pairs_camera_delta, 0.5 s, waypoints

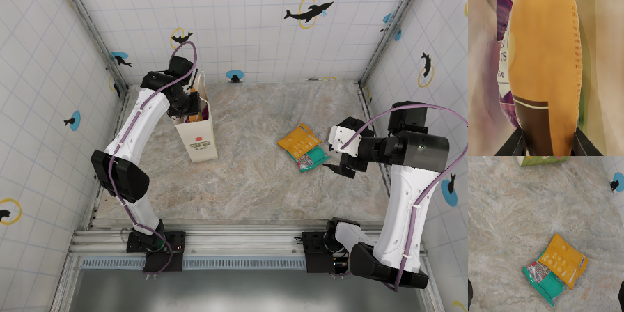R 259 -24 684, -50 -8 86, 25 -97 5, 96. L -147 -154 884, 12 8 99, 99 -13 -10, 27. Camera 943, -3 -49 -87

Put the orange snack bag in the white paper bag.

R: position x=+1 y=-1 z=+0 rotation rx=+0.3 ry=+0.3 rz=+0.8 grip=+1 | L: position x=-5 y=+6 z=+5 rotation rx=-2.1 ry=-1.2 rz=+0.3 grip=-3
